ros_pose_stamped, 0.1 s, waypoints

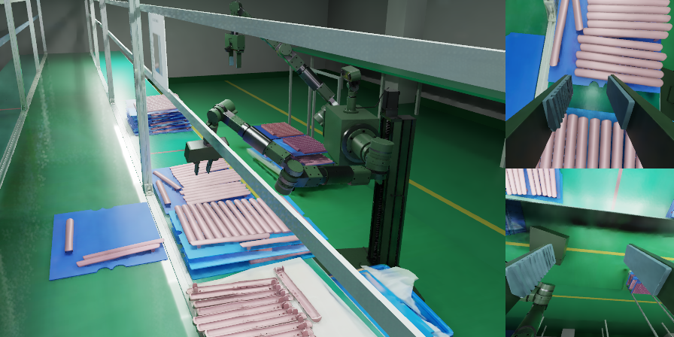R 555 -506 485, 0 0 -100, 35 -94 0, 86. L 740 260 185, 17 -47 -87, -94 -34 0, 41. Base. Camera 726 2004 825, -10 -93 -34, -99 10 0
right_pose: {position: {x: 0.5552, y: -0.5057, z: 0.4848}, orientation: {x: -0.984, y: -0.176, z: -0.001, w: 0.000}}
right_gripper: {position: 0.0860}
left_pose: {position: {x: 0.7405, y: 0.2603, z: 0.1849}, orientation: {x: 0.792, y: -0.553, z: 0.212, w: 0.146}}
left_gripper: {position: 0.0410}
base: {forward: 0.0000, left: 0.0000, turn_left: 0.000}

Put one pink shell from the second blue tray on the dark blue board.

right_pose: {position: {x: 0.5557, y: -0.5050, z: 0.4850}, orientation: {x: -0.984, y: -0.176, z: -0.001, w: -0.001}}
left_pose: {position: {x: 0.7408, y: 0.2607, z: 0.1859}, orientation: {x: 0.793, y: -0.552, z: 0.213, w: 0.145}}
left_gripper: {position: 0.0421}
base: {forward: 0.0184, left: -0.0073, turn_left: -0.019}
